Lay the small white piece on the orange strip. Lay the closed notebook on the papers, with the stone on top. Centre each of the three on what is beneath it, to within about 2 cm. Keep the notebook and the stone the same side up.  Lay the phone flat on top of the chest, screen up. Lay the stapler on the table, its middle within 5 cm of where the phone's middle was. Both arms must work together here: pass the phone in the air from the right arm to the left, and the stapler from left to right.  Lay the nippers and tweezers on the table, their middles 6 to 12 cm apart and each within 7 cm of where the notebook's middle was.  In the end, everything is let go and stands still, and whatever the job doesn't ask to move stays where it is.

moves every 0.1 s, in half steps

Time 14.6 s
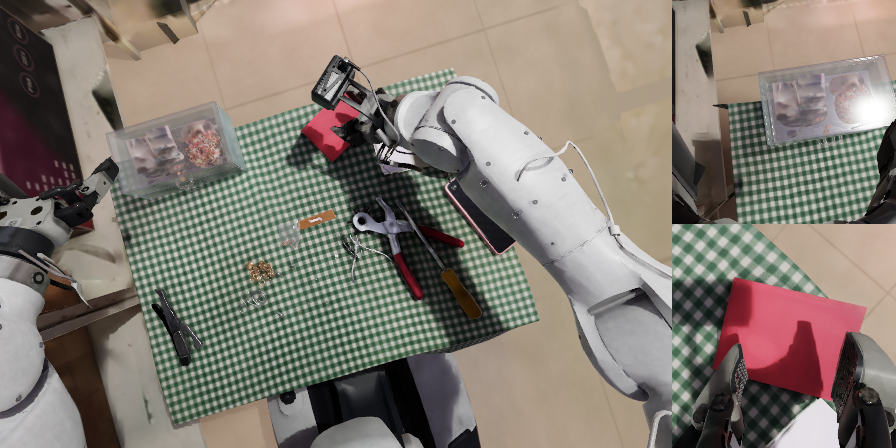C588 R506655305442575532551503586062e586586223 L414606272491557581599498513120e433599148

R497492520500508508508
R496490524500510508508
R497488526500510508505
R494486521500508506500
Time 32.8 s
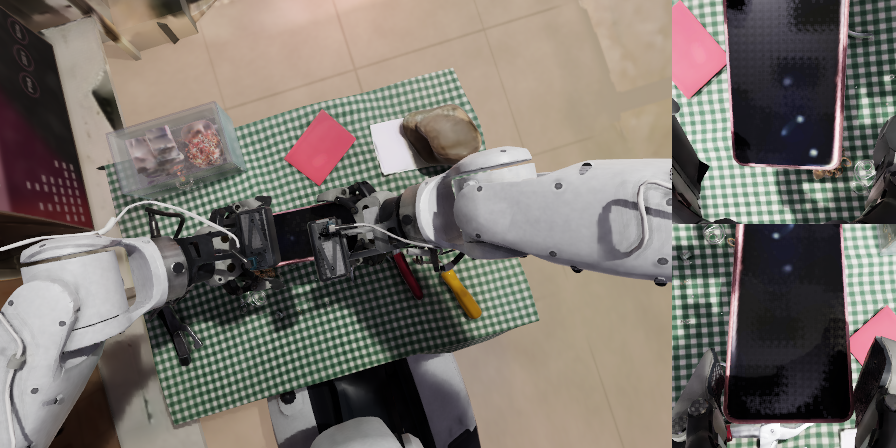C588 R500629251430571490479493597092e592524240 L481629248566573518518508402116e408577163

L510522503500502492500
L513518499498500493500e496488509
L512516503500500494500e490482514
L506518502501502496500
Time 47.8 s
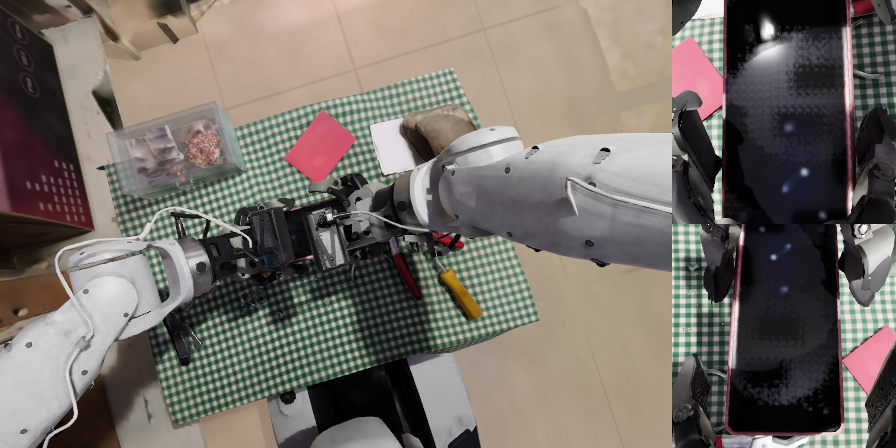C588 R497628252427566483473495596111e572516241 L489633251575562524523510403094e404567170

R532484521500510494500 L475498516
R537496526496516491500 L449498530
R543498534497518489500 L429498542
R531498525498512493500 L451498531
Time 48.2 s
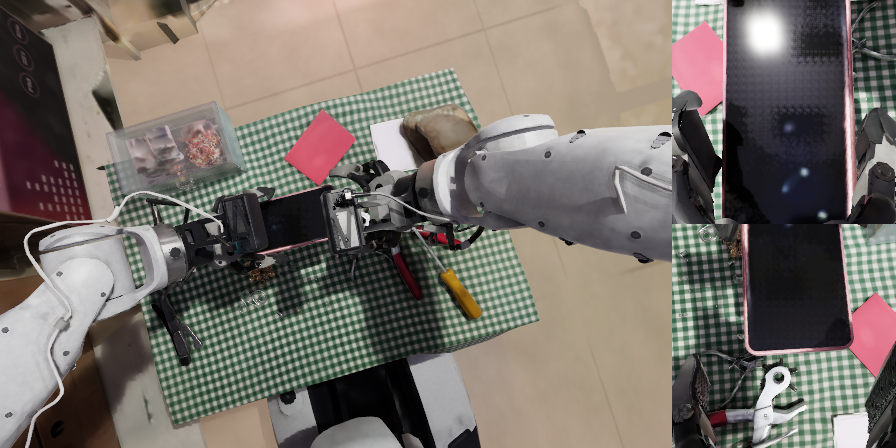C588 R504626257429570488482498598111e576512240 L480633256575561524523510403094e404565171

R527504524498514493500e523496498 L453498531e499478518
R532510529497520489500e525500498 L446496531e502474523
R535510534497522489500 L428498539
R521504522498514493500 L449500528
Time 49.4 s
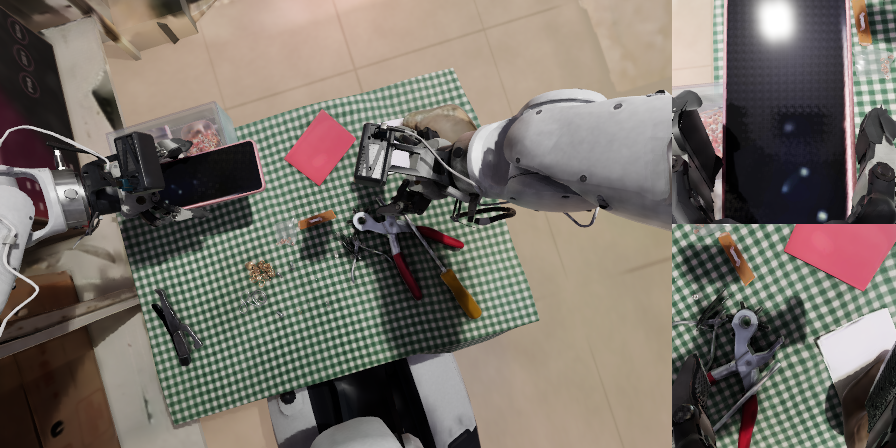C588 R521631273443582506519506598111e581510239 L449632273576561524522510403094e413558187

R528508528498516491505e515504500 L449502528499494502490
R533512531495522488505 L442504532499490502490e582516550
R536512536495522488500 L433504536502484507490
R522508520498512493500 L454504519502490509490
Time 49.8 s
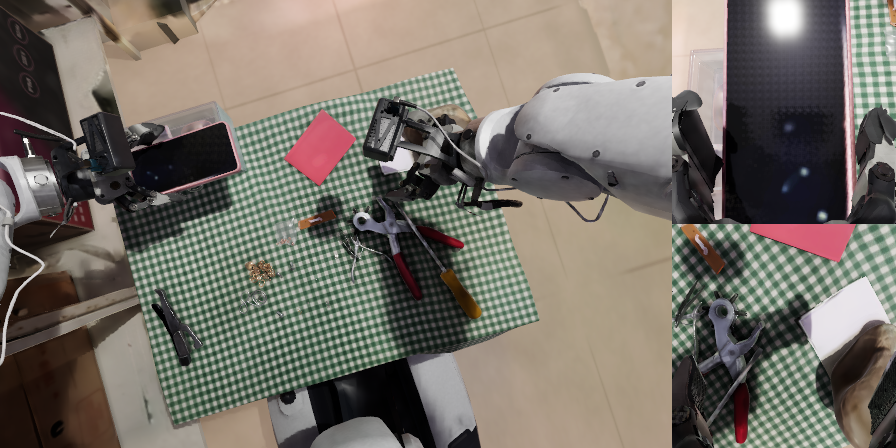C588 R527633279450586510532507595116e582511239 L439632279573562530529511405094e424560193

R511504507 L480502505e517506506
R504502499 Le514506504
R504504499
R504504499 L499504498
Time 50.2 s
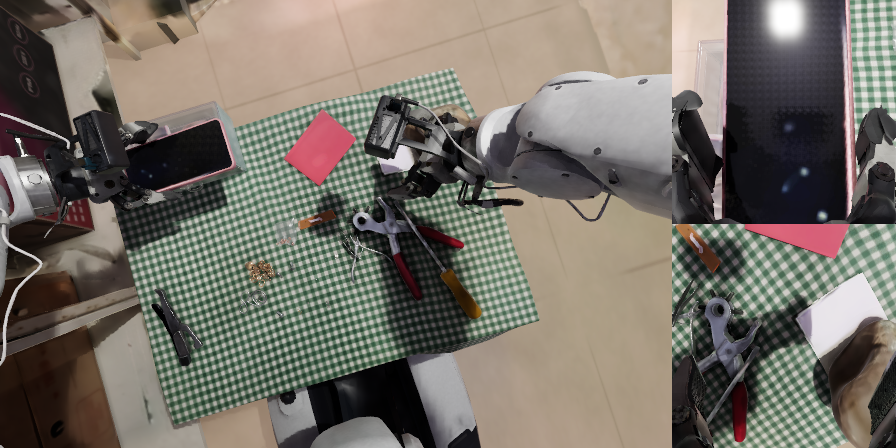C588 R528633279451586511532507594116e582511239 L438632279572562530530512405094e425560194

R504502501
hold
hold
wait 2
R522508520498514491500 L489504510499484504490
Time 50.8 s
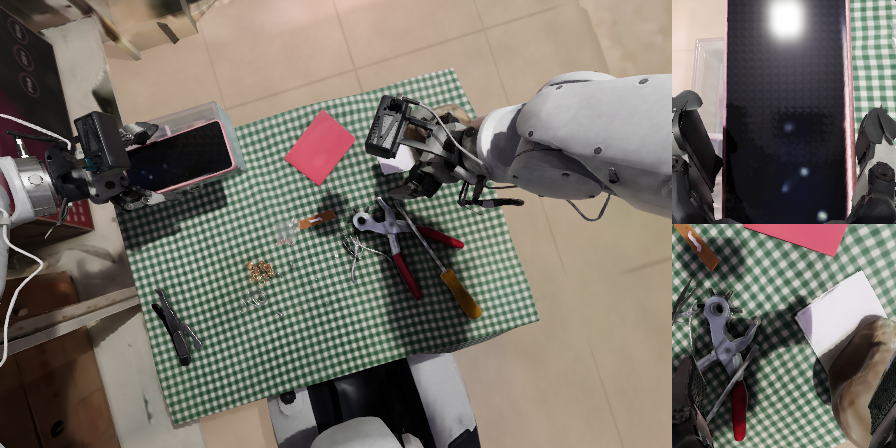C588 R529634280452587511535507594116e582511239 L438632279572563531531511406094e424560193

R544516538496528484500 L479508517498470506490
R531510531497520489500 L483502508499478504490e403472446
R531510531497518489500 L489488512501474502490e417478445
R543514540493526486500 L487492519501470504490
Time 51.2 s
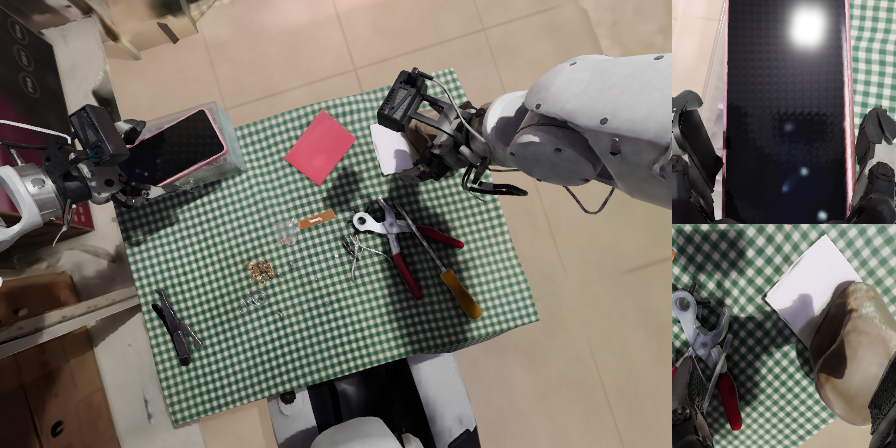C588 R537636286463592515551506586116e581512239 L433634282561566543548512413094e411557185

R533510531497520489500e505514503 L493498511499482502490
R529510530499518489500e505514503 L487516511500486500490
R531512531496522491500 L476528521499482502490
R531510533496520491500 L472530520499482504490
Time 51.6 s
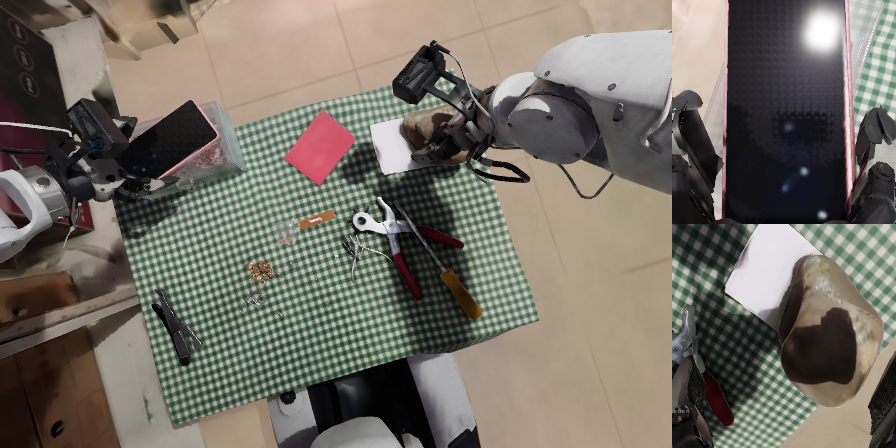C588 R544639293473595518564504577116e582515240 L429638285554567550559512420094e410558184

R524508525496516491500 L487518511499490502490
R519506523498514493500 L497510505
R514506518497510495500 L499508502
R511506515499508496500 L500506500
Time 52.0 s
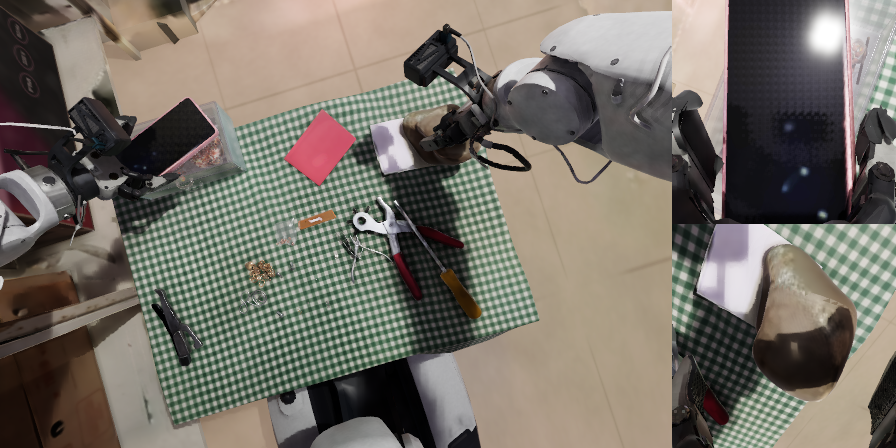C588 R549640297480596518571502570116e581517241 L428640286553567552561513422094e412560184

R507504512499506496500 L500506500
R506502510499506496500 L500504500
R506502510499506496500 L500504500
R504502507
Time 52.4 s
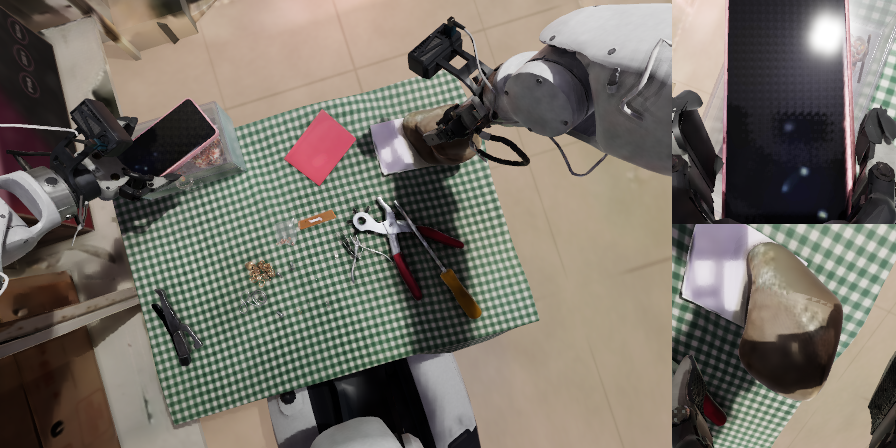C588 R551641299483597518574501567116e580519242 L428641286552567552561513422094e412560185

R499500504 L500506500
R498500501 L500508500e510496511
L500508500e508496510
L496506499
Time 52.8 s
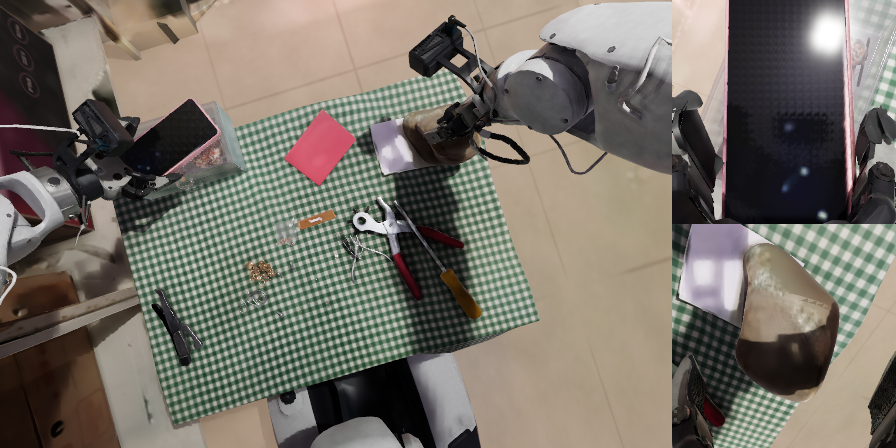C588 R551641299484597518575500567116e580519242 L429642287553567552561512422094e414560186

R496500499 L496504499
R496500499 L497504497
L495504497
L495504497
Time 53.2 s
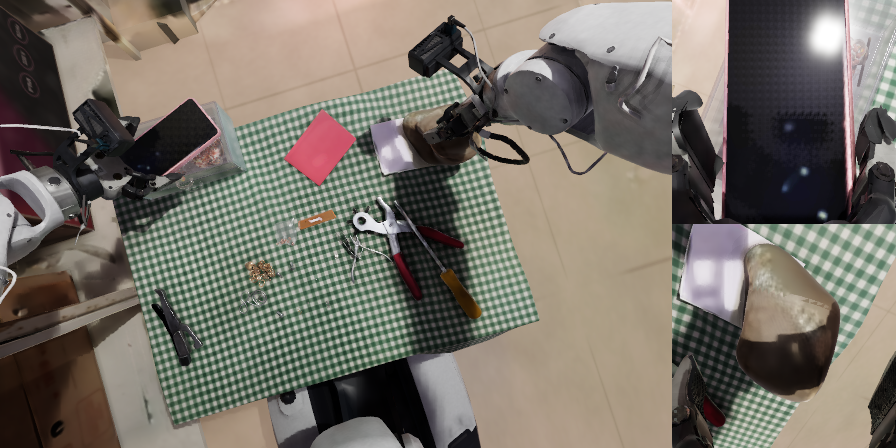C588 R551641299484597518575500567116e580519242 L429642287553567552561513422094e413560186

L497504497
L497504497
L497504497
L497504497
L497504497
L497504497
L497504497
L497504497500500500517
L497504497500500500517
L499504498500500500515
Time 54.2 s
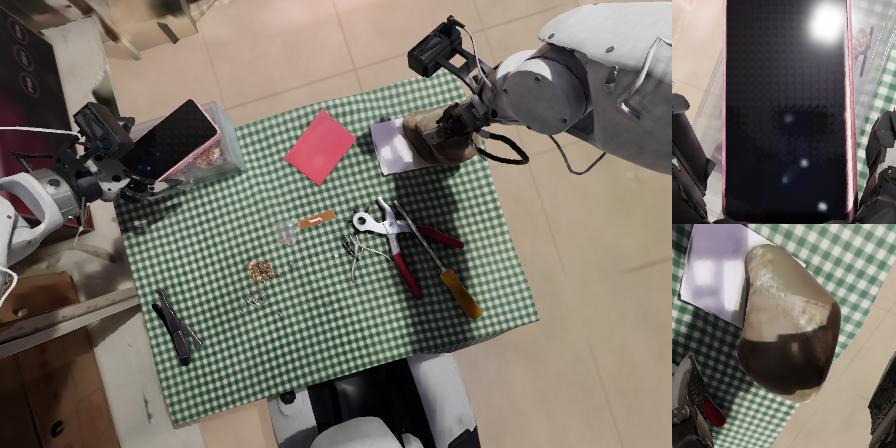C588 R551641299483597518575500567116e580519242 L427643286552568552561513422108e413560186

L505496503
L507494506
L505494503
L504496501
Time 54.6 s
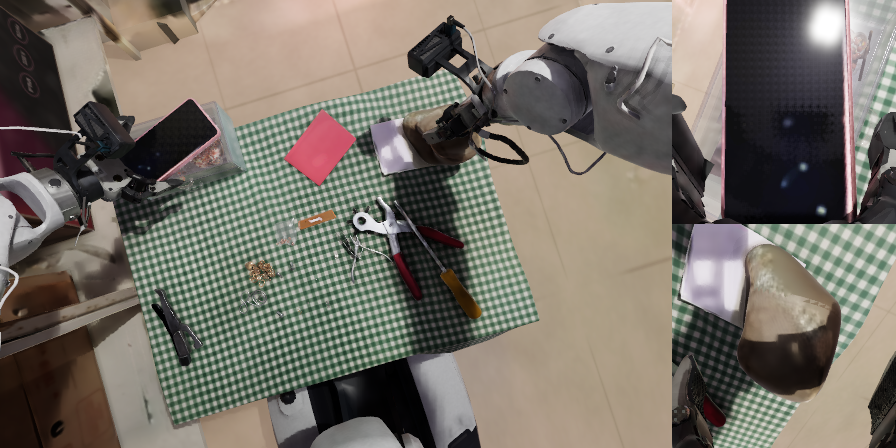C588 R551641299483597518574500567116e579520242 L428643286553567552561513422110e413560186

R494522507490506491500 L516472502500498500500
R486546513478510482500 L530446504498496501500
R484536512485506488500 L528450505
R492544508495502495500 L546474506500500500500
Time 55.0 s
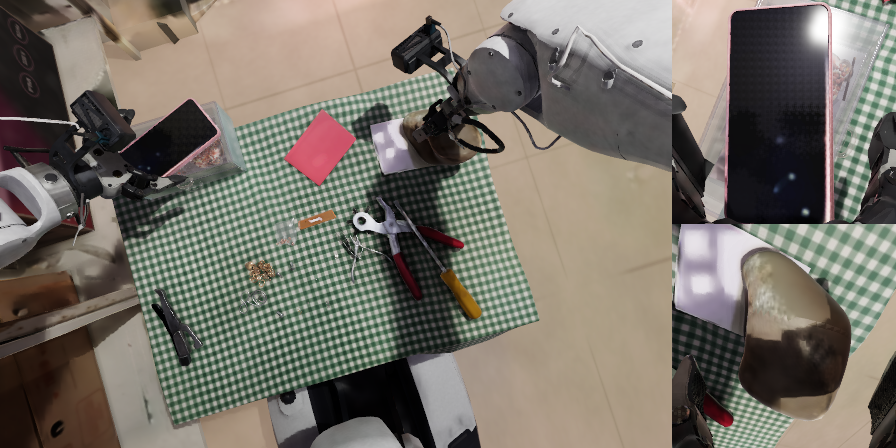C588 R549647301492599509577500564116e572529244 L432636287551569552563512423110e407556183

R501556504497502497500 L559494503498496501500
R498570499495502497500 L578488502496496499500
R500546500 L578488504496494501500
R500522500 L578488504498494501500
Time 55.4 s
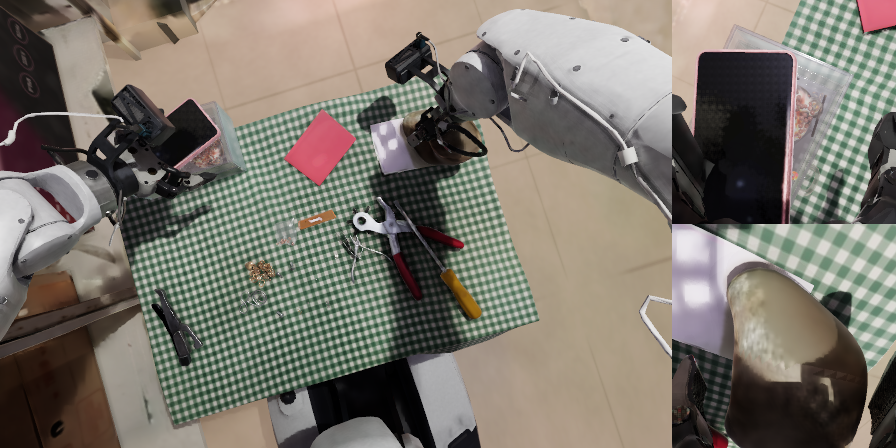C588 R549657301494600507577500563116e569539244 L446636287547571552566511426110e407555182

R501508502 L578488504498496501500
R500506500 L578488502496496501500
R500506500 L578488504496494501500
R499504502 L578488504498496501500
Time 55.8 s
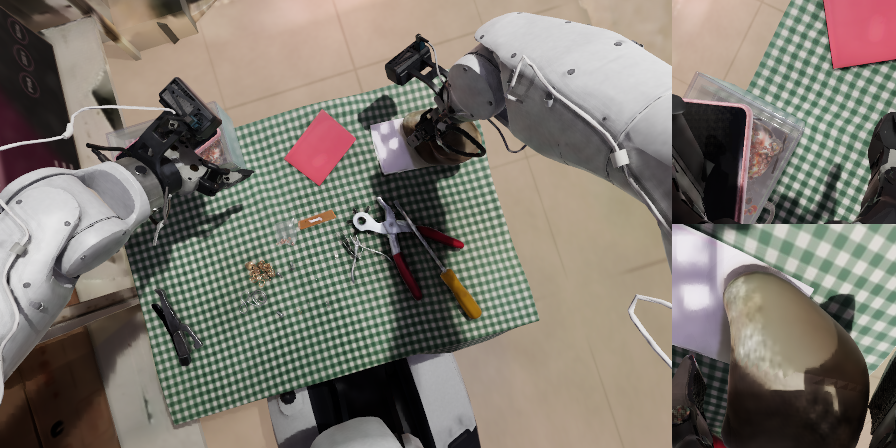C588 R549659301494600507578500563116e569541244 L458635287544573552569509429110e409555184

L578490504498496501500e523516514
R500502500 L578490504496494501500e529520516
R499504502 L580492502496494499500
L578500502496494501500
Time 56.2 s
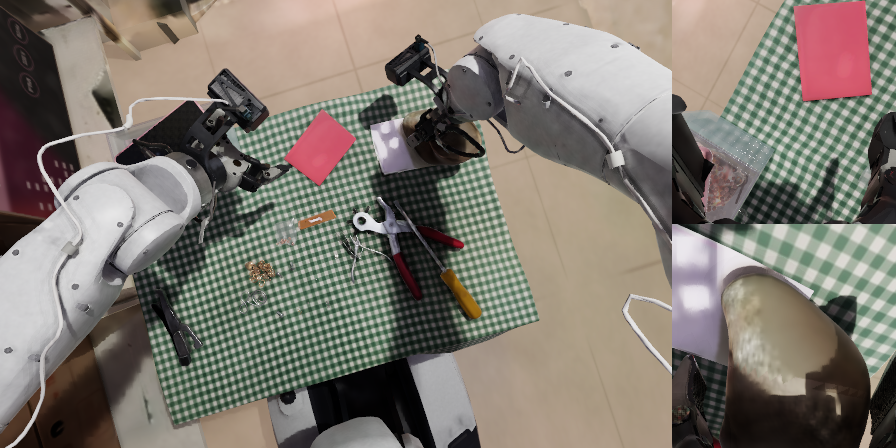C588 R549659301494600507578500563116e569541244 L474633288540575552573508432110e415558188

R500502500e486502498 L578508502494494500500
R500502500e486500498 L577510499494494500500
R505500503 L556532500496494501500
R503498505 L541552500498496501500
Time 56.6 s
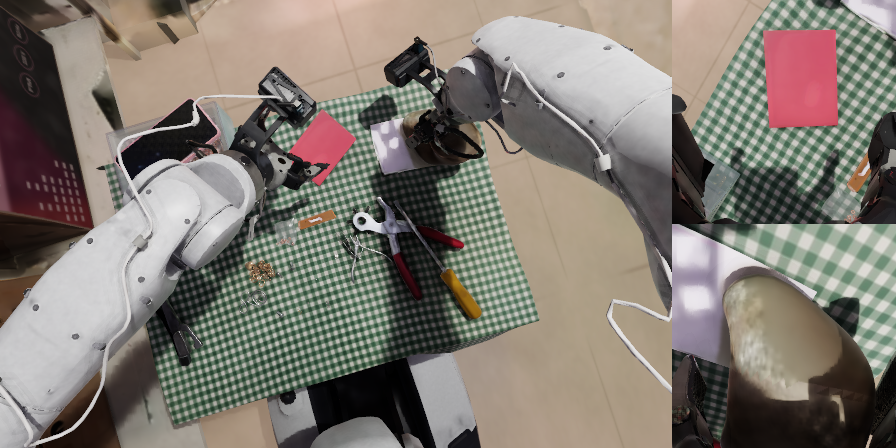C588 R549660301494600507578501563116e567542244 L487635289538577551575506435110e423561192

L529562499495494503500
L519540499
L509532498
L500534500
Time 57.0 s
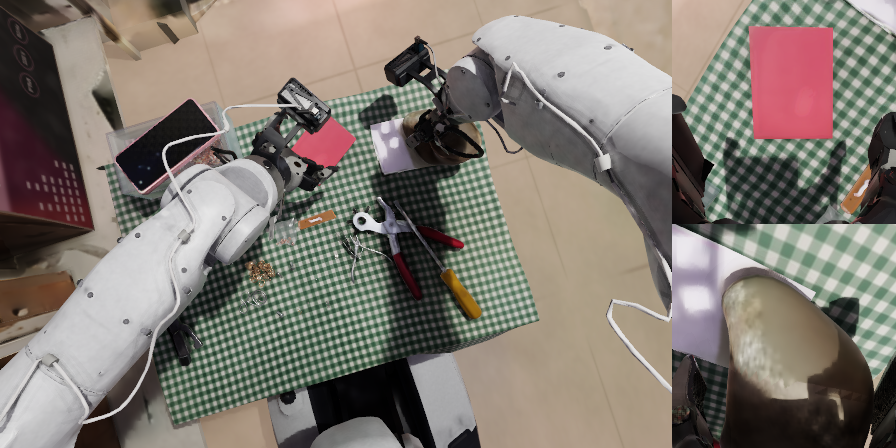C588 R549660301494600507578501563116e567542244 L491645289536578551577506437110e430565194

L503538497498498501500
L502530499e520522495
L502524499e516518496
L502520499
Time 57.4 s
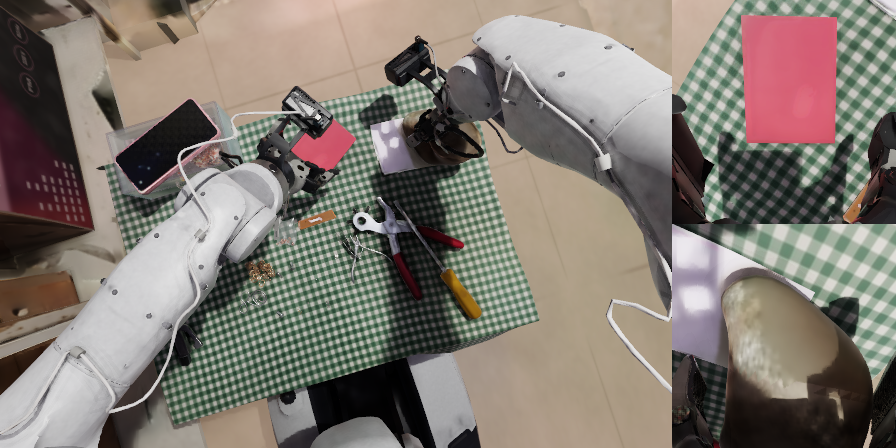C588 R549660301494600507578501563116e567542244 L491650289535579551578506437110e433568193

L502516499
Re488500499 L502516499
Re488500499 L501516498
L502516499
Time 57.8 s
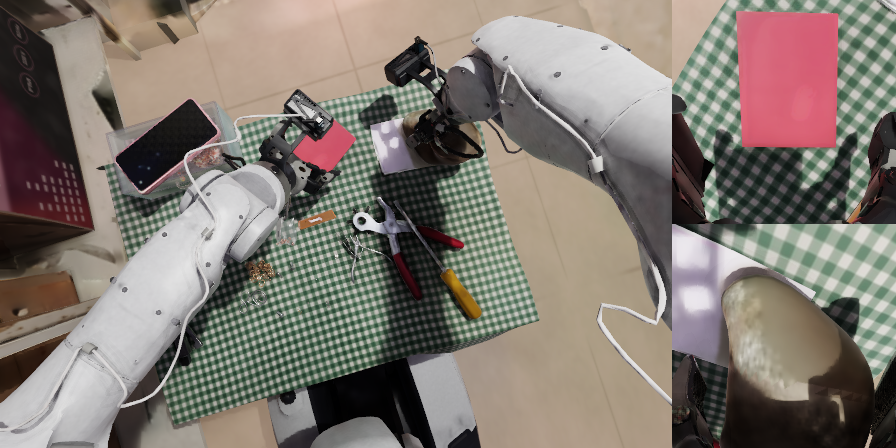C588 R549660301494600507578501563116e566541244 L491653289535579551578506437110e434569193

L501510498
L501506498
hold
hold
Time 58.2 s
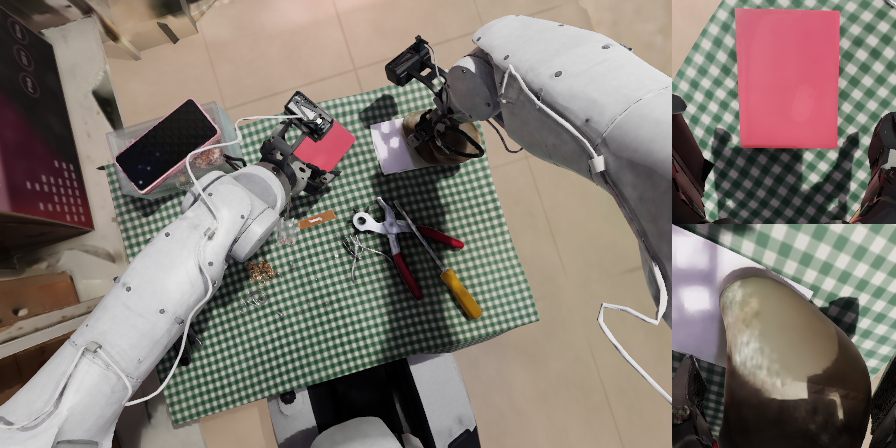C588 R549660301494600507578500563116e566541244 L491654289535579551578506438110e435570193

hold
hold
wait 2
R502502499
R507502496
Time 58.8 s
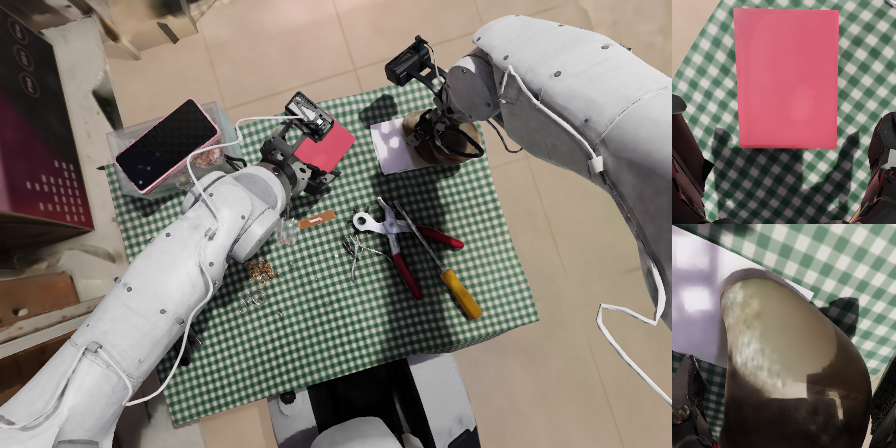C588 R549660301494600507578501563116e566541244 L491654289535579551578506437110e435570193

R505500495498500499460
R505500497498500499460
R502500499500500500471
R502502499500500500475
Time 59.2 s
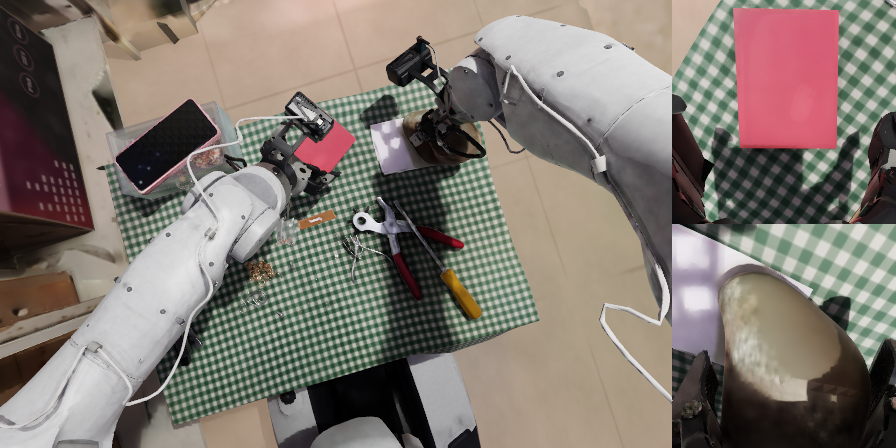C588 R549660301494600507578501563101e566541244 L491654289535579551578506437110e436570193

R502502499500500500475
R502502499500500500475
R501500498 L501528502
R501498498 L501558504
R501496498 L498574499
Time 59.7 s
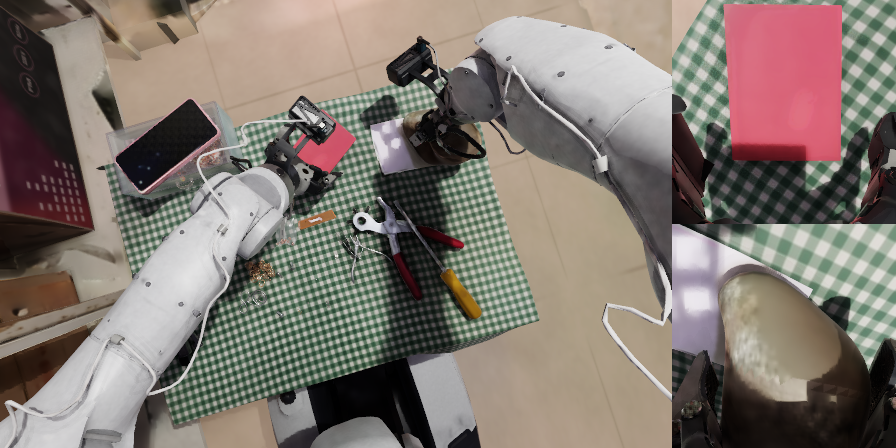C588 R549660301494600507578501563101e566540244 L492661289536578551577506437110e441572193

R501488498 L494552498
R502480501 L494530498
R501468504 L498516501
R501456513 L499512502
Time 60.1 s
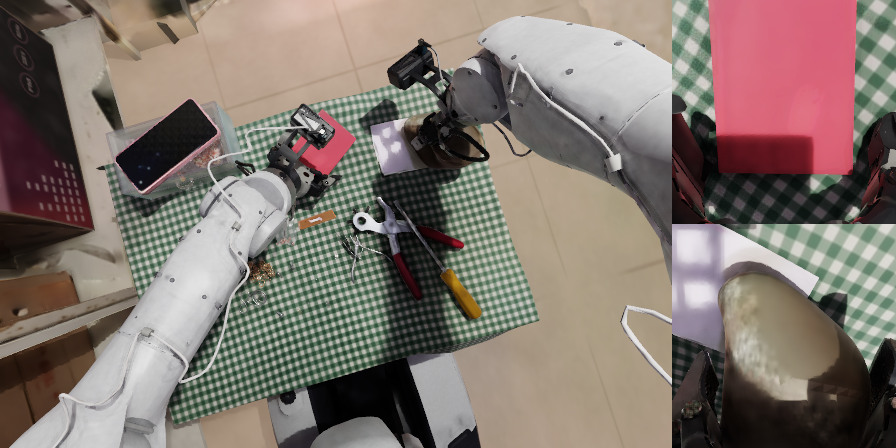C588 R550657299494600505578502563101e566537244 L492667290535579551578506437110e447574193

R498464514 L500506500
R491472512 L497506497
R486476507 L497506497
R480474507 L497506497
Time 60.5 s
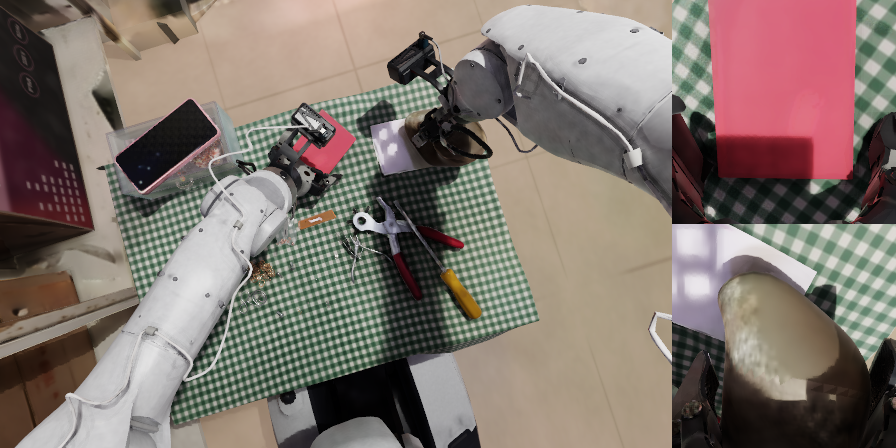C588 R549653299494600506578501563101e566534244 L492667290535578551578506437110e449574194

R479476509 L495506497498500501495
R481478510 L495506497498500501495
R483480508 L495508497
R481480508 L493508496
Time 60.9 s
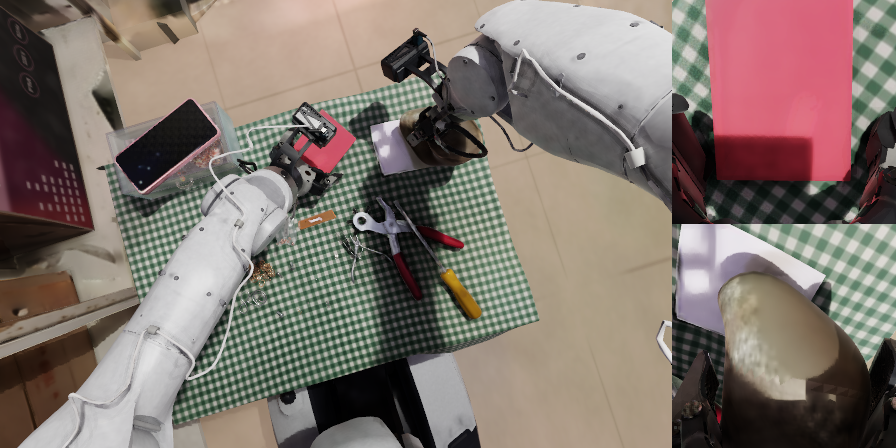C588 R546651299494600506578501563101e565532244 L492667290536578551577505437107e449574194

R481480508 L493508496
R487482509 L493508496
R491486510 L493508496
R496488509 L491508494
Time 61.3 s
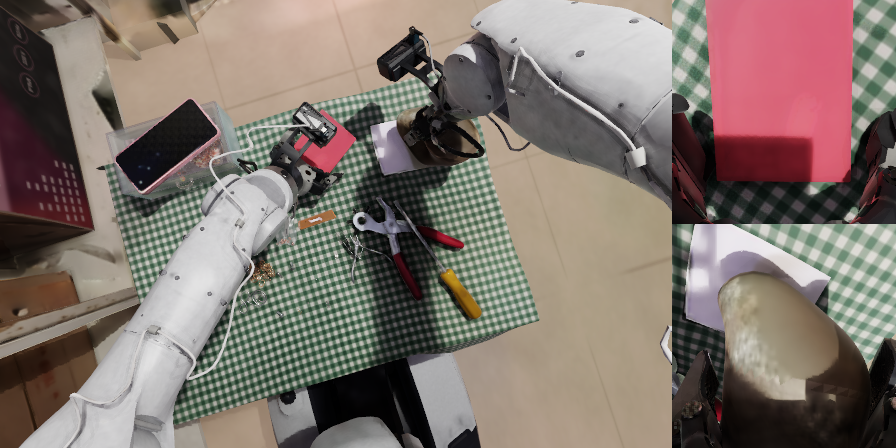C588 R545650299494600506578501563101e565531244 L492667290536578551577505437107e450574194

R496490509 L491508494
R496490509 L491508496
R495490511 L491508496
R496490509 L491508496
